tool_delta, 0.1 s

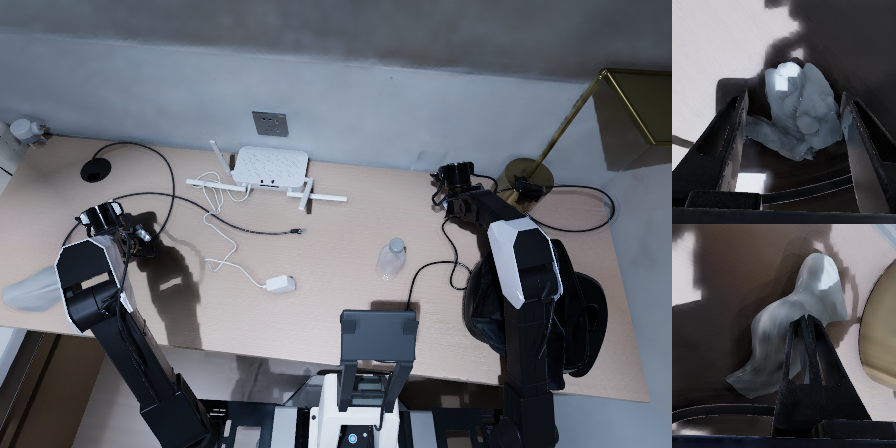R 364 876 509, 40 74 54, 79 -58 20, 0. L -525 889 378, -36 84 40, 75 0 66, 51. Camera 902, 1 90 44, 100 -1 0

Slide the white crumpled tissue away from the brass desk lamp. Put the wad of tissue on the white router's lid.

R516473494504505503501 L505500492500500500487
